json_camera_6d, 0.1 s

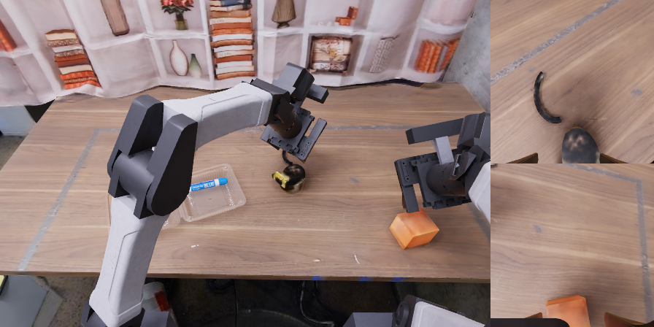R 368 79 635, 9 9 99, 98 -20 -7, 74. L 112 -25 764, 40 20 89, 78 44 -45, 73. Camera 638, -2 -68 -73
{"right": {"position": [0.368, 0.079, 0.635], "rotation": [-0.192, -0.976, 0.103, 0.977, -0.200, -0.068], "gripper": 0.074}, "left": {"position": [0.112, -0.025, 0.764], "rotation": [0.488, -0.873, -0.022, 0.776, 0.445, -0.447], "gripper": 0.073}}

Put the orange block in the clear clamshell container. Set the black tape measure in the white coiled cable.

{"right": {"position": [0.367, 0.091, 0.634], "rotation": [-0.255, -0.961, 0.107, 0.967, -0.256, 0.000], "gripper": 0.074}, "left": {"position": [0.115, -0.014, 0.769], "rotation": [0.468, -0.882, 0.050, 0.815, 0.409, -0.412], "gripper": 0.074}}
